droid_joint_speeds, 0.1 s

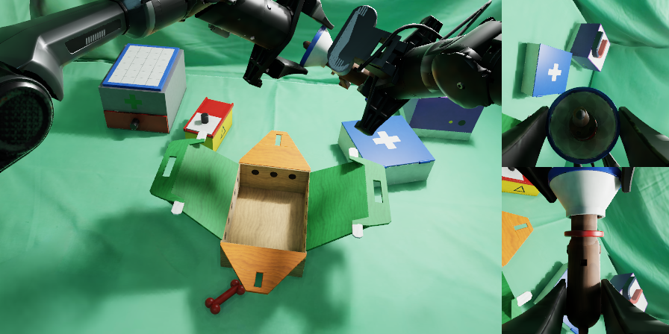R joints 27 88 -68 -22 24 -26, 413 -114 246, 77 21 -60, 62 -45 64, 30. L joints -28 110 -104 -34 39 -48, 457 -22 267, 49 -69 -54, 35 -41 84, 64. Camera -130 16 575, 72 5 -69, 10 -99 4

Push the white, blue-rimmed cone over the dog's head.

[0.00, 0.00, 0.00, 0.00, 0.00, 0.00, 1.00, -0.13, 0.03, 0.04, 0.07, -0.10, -0.10, 0.77]
